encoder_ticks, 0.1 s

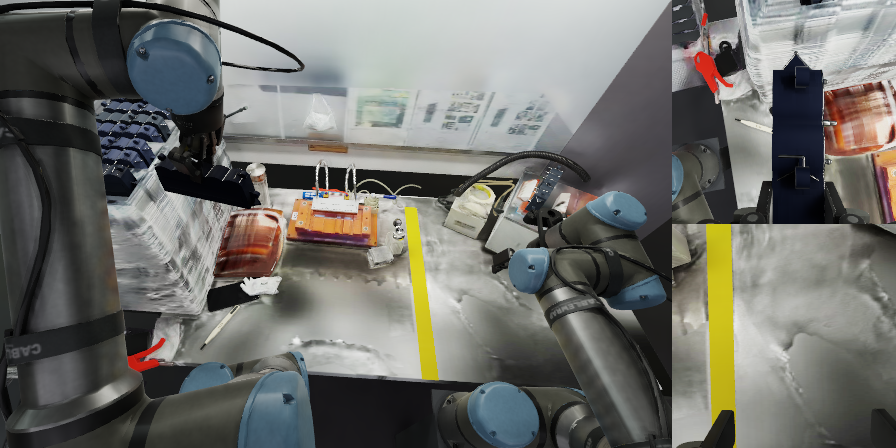R joints -87 -58 -127 -76 97 5, 314 -394 256, 18 11 -98, -3 -99 -12, 88. L joints -75 -70 -73 -122 103 -64, 300 311 560, 5 25 -97, 98 -19 0, 34. Camera -125 52 947, 63 1 -77, 6 -100 3
1055,1384,606,1186,3150,2107,88,1197,1254,1218,661,3215,1324,34

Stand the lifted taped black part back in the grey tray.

1019,1379,576,1227,3089,2043,87,1351,1236,1254,653,3211,1371,0
